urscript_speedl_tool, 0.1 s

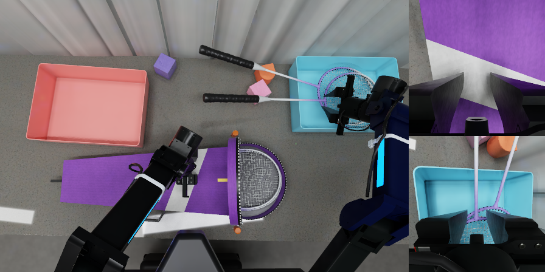R 404 773 244, -25 87 43, 4 -43 90, 31. L -7 807 44, 24 97 -1, -1 -1 -100, 31. Camera 897, 3 98 17, 100 -3 0

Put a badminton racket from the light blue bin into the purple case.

speedl(in_tool([0.001, 0.002, 0.005, 0.00, 0.00, 0.00]), a=5) # right
rq_move(158) # right
speedl(in_tool([0.000, 0.000, 0.000, 0.00, 0.00, 0.00]), a=5) # left
rq_move(158) # left
